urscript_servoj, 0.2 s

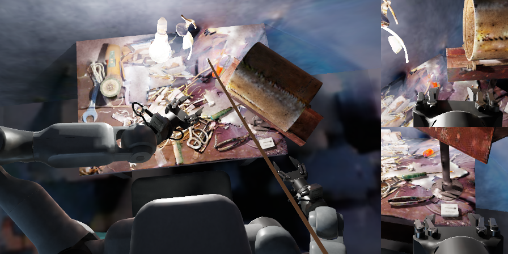R joints 47 -69 -109 123 31 -15 -28, 237 -410 126, 73 14 -66, 19 -98 0, 68. L joints 137 54 -96 -127 -112 10 -42, 429 -91 345, 56 -60 -58, -73 -69 0, 59. Camera 105 -43 1339, 24 -2 -97, -10 -100 0
servoj([0.8218, -1.1977, -1.8972, 2.1515, 0.5357, -0.2577, -0.4838]) # right
rq_move(62) # right
servoj([2.3871, 0.9415, -1.6686, -2.2250, -1.9476, 0.1812, -0.7247]) # left
rq_move(87) # left

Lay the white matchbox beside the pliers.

halt
